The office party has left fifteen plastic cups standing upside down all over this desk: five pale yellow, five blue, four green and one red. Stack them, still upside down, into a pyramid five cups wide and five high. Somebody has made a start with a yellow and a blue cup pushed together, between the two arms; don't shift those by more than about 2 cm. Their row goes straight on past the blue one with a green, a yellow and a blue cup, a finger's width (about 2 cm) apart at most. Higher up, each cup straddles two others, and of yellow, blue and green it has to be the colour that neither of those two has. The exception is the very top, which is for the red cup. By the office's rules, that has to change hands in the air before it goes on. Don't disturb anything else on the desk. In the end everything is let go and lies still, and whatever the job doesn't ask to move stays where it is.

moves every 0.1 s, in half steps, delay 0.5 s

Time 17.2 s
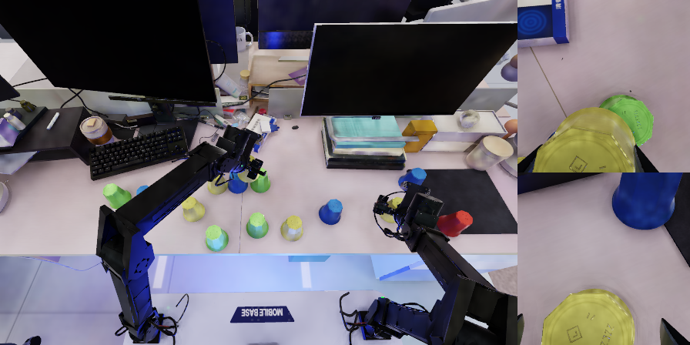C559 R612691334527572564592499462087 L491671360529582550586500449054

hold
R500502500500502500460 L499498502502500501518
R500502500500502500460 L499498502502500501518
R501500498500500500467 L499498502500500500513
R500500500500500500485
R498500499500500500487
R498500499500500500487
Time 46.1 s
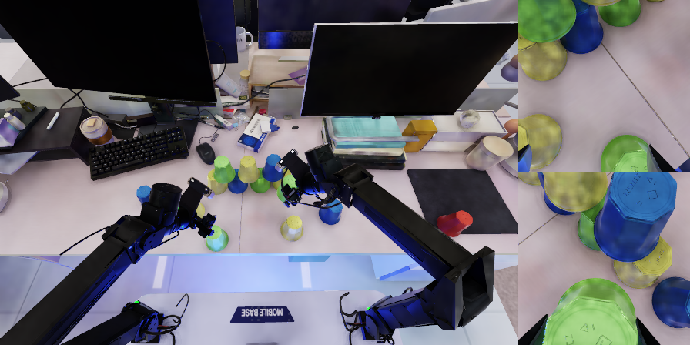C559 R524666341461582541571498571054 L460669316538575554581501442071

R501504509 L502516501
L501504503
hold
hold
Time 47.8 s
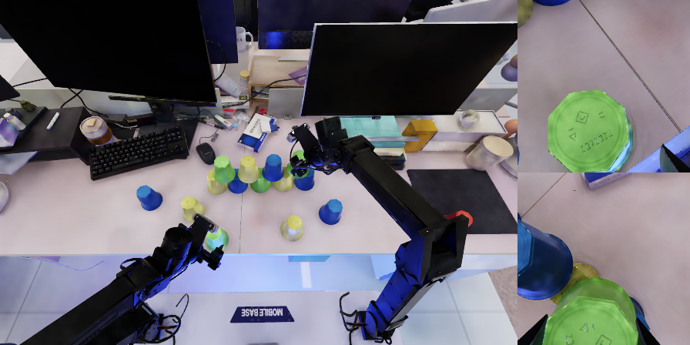C559 R531668362466583545579499562054 L464689306538571559583501445087

hold
hold
hold
hold
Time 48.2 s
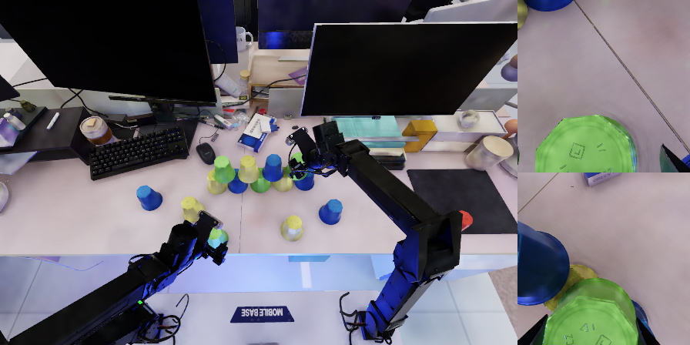C559 R531671362466583545579498561054 L465691309539570560583501445087

hold
hold
R500498500499502502518 L500500500500500500460
R500498500499502502518 L500500500500500500460
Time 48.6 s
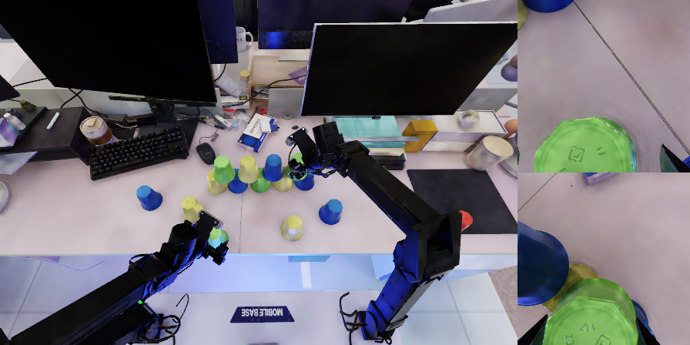C559 R531671362467583545579498561054 L466691309539570560583501445087

R500498500500500500513 L500500500500500500467
L500500500500500500486
L500500500500500500486
L500500500500500500486
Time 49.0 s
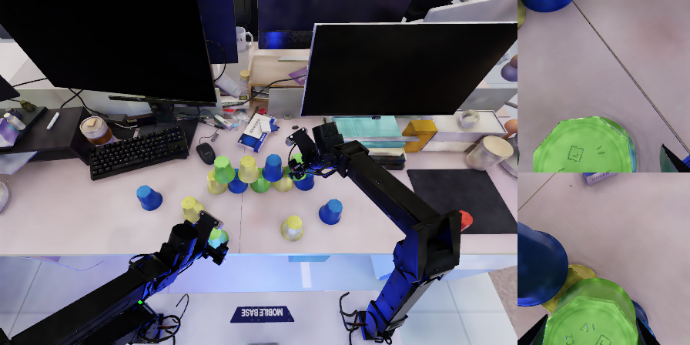C559 R531672362467583546580499561058 L466691309539570559583501444073

hold
R504488493 L500488500
R511478487 L500474500
R519456473 L508440509
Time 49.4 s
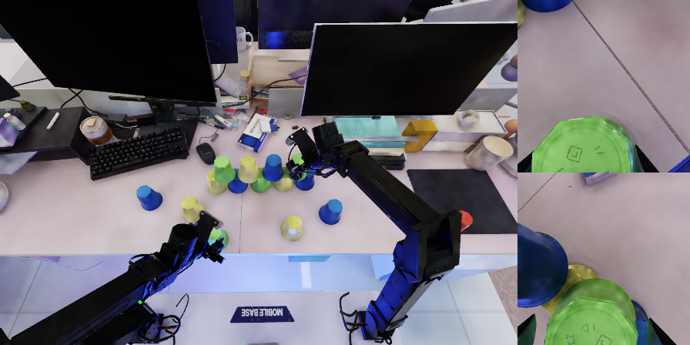C559 R531672362467582546580499560071 L466691309539570559583501444054

R529442463 L513418517
R525456441501500503500 L530408543
R517478426 L543410562
R505512399503498505500 L553412578
R498532382508498507500 L556412581
R495540377510500509500 L558416581
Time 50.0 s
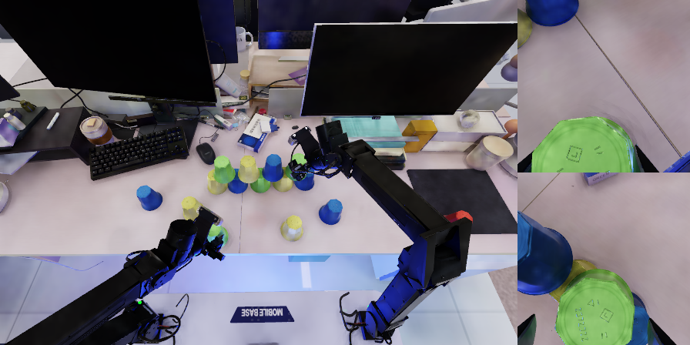C559 R533666359467582546580499560071 L467683310540570560583501444054

R494536381513502511500 L558416581
R494534387512502510500 L555420578
R496534394512504510500 L552424575
R495534417508504507500 L541442561
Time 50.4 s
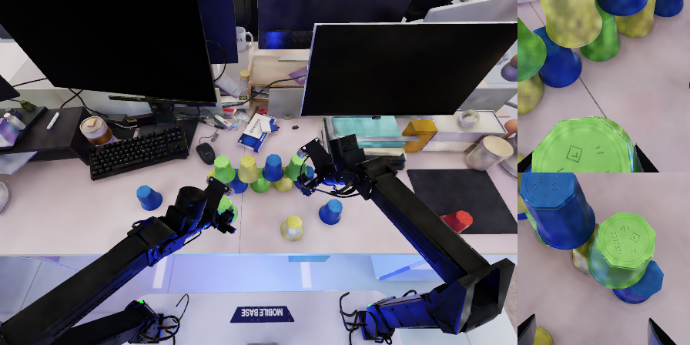C559 R536664342465581547579499561071 L476665324540570560583501444054

R495532437506504506500 L535456549
R493526470505504504500 L521478532
R493522496 L514492521498500499490
R496512507 L506498508
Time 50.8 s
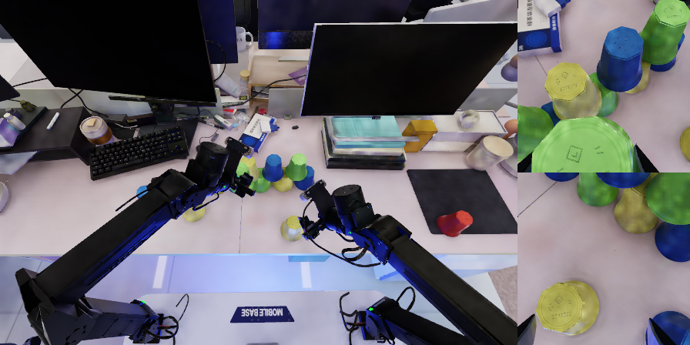C559 R535672314459574553578499562071 L490646343540569560583501444054

R499506504 L502494501
L501492498
L501494498
L501494498
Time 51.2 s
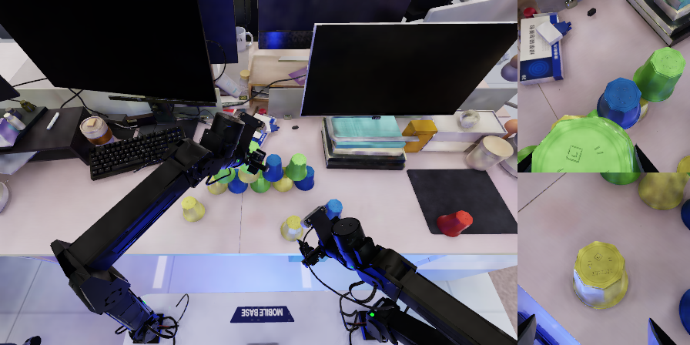C559 R533677305458572555579499562071 L495641351540570559583501444054

L498494499
L498494499
L501494498
L501494498
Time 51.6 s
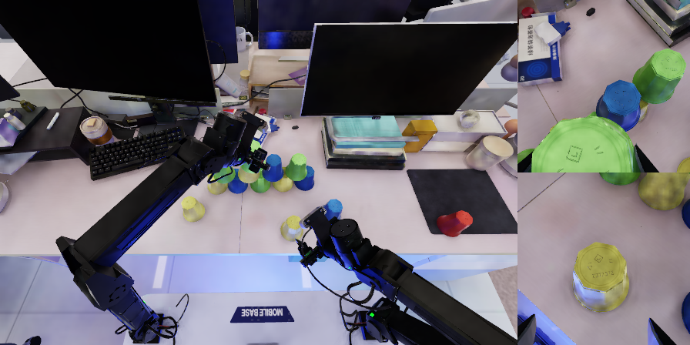C559 R533678306458572556579499561071 L496642352540571559582501443054

L501494498
L500494500
L500494500
L499494497
L499496497
hold
L501496498
L501496498
